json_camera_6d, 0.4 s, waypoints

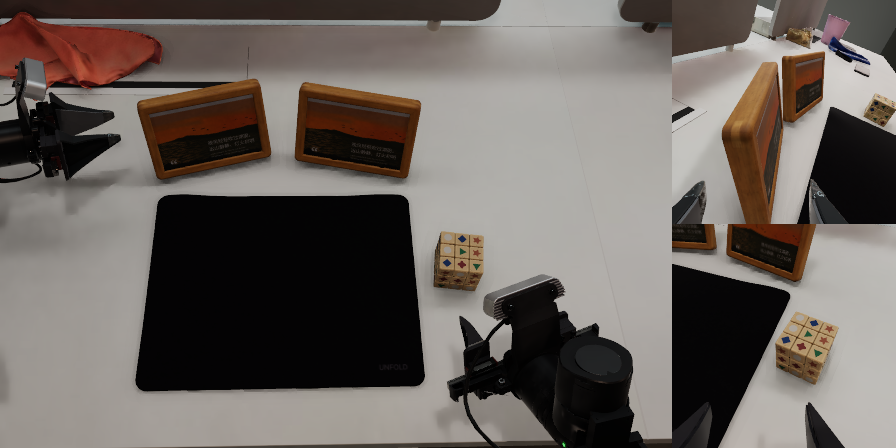R 171 107 779, -33 -48 81, 93 -30 20, 51. L -308 -129 927, 93 -21 30, 36 61 -70, 56. Camera 857, 3 -50 -87
{"right": {"position": [0.171, 0.107, 0.779], "rotation": [-0.150, -0.825, -0.544, 0.930, -0.304, 0.204], "gripper": 0.051}, "left": {"position": [-0.308, -0.129, 0.927], "rotation": [0.029, -0.763, -0.646, 0.364, 0.610, -0.704], "gripper": 0.056}}

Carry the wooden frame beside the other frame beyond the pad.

{"right": {"position": [0.172, 0.106, 0.779], "rotation": [-0.156, -0.822, -0.548, 0.931, -0.307, 0.197], "gripper": 0.050}, "left": {"position": [-0.317, -0.104, 0.889], "rotation": [0.086, -0.700, -0.709, 0.515, 0.641, -0.570], "gripper": 0.056}}
